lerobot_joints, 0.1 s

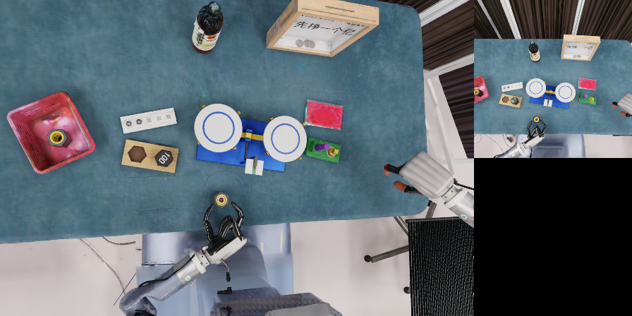R joints 35 -49 -12 -76 -116 67 22, 325 -376 151, -19 18 -97, 72 69 -1, 28, tips -13 97 122, -27 126 139, -29 76 89, -43 78 74, -58 79 61. L joints 15 -122 -37 -59 13 -64 252, 266 73 62, 92 3 -39, 4 -100 0, 47, tips 8 89 127, 26 129 145, 23 80 76, 40 82 68, 57 81 60. Camera 350 246 894, 5 -25 -97, -3 -97 25
{"right_j1.pos": 35.0, "right_j2.pos": -49.1, "right_j3.pos": -12.0, "right_j4.pos": -76.4, "right_j5.pos": -115.8, "right_j6.pos": 67.2, "right_j7.pos": 21.6, "right_grip.pos": 26, "right_thumb_x.pos": -13.1, "right_thumb_y.pos": 96.9, "right_thumb_z.pos": 121.7, "right_index_x.pos": -26.6, "right_index_y.pos": 126.0, "right_index_z.pos": 138.8, "right_middle_x.pos": -29.3, "right_middle_y.pos": 75.8, "right_middle_z.pos": 89.5, "right_ring_x.pos": -42.8, "right_ring_y.pos": 77.5, "right_ring_z.pos": 73.5, "right_little_x.pos": -57.8, "right_little_y.pos": 78.7, "right_little_z.pos": 61.2, "left_j1.pos": 14.8, "left_j2.pos": -121.6, "left_j3.pos": -36.6, "left_j4.pos": -59.0, "left_j5.pos": 13.1, "left_j6.pos": -63.5, "left_j7.pos": 252.4, "left_grip.pos": 45, "left_thumb_x.pos": 7.8, "left_thumb_y.pos": 88.8, "left_thumb_z.pos": 127.3, "left_index_x.pos": 26.0, "left_index_y.pos": 128.9, "left_index_z.pos": 144.7, "left_middle_x.pos": 23.4, "left_middle_y.pos": 80.4, "left_middle_z.pos": 76.4, "left_ring_x.pos": 39.9, "left_ring_y.pos": 81.6, "left_ring_z.pos": 68.3, "left_little_x.pos": 56.7, "left_little_y.pos": 80.7, "left_little_z.pos": 60.1}

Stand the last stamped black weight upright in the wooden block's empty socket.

{"right_j1.pos": 35.0, "right_j2.pos": -49.1, "right_j3.pos": -12.0, "right_j4.pos": -76.4, "right_j5.pos": -115.8, "right_j6.pos": 67.2, "right_j7.pos": 21.6, "right_grip.pos": 31, "right_thumb_x.pos": -13.0, "right_thumb_y.pos": 97.1, "right_thumb_z.pos": 121.4, "right_index_x.pos": -26.6, "right_index_y.pos": 125.5, "right_index_z.pos": 138.7, "right_middle_x.pos": -29.3, "right_middle_y.pos": 75.8, "right_middle_z.pos": 89.5, "right_ring_x.pos": -42.8, "right_ring_y.pos": 77.5, "right_ring_z.pos": 73.5, "right_little_x.pos": -57.8, "right_little_y.pos": 78.7, "right_little_z.pos": 61.2, "left_j1.pos": 12.2, "left_j2.pos": -124.4, "left_j3.pos": -38.1, "left_j4.pos": -52.4, "left_j5.pos": 12.5, "left_j6.pos": -66.0, "left_j7.pos": 253.5, "left_grip.pos": 51, "left_thumb_x.pos": 7.7, "left_thumb_y.pos": 89.3, "left_thumb_z.pos": 126.8, "left_index_x.pos": 26.0, "left_index_y.pos": 128.2, "left_index_z.pos": 144.6, "left_middle_x.pos": 23.4, "left_middle_y.pos": 80.4, "left_middle_z.pos": 76.4, "left_ring_x.pos": 39.9, "left_ring_y.pos": 81.6, "left_ring_z.pos": 68.3, "left_little_x.pos": 56.7, "left_little_y.pos": 80.7, "left_little_z.pos": 60.1}
